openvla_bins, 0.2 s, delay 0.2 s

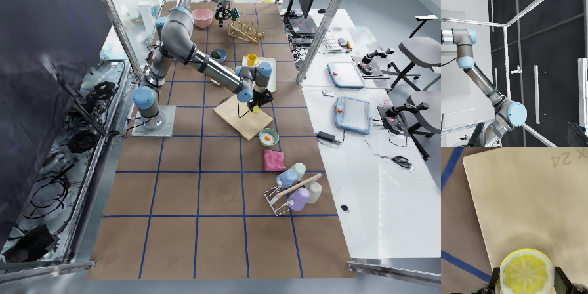R 229 -258 1256, -1 49 87, -86 44 -25, 58. L 6 -929 1337, 9 58 -81, -4 -81 -59, 84. Camera 1010, 1 -49 -87

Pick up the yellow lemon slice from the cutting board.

128 128 128 128 128 128 50 128 128 128 128 128 128 246
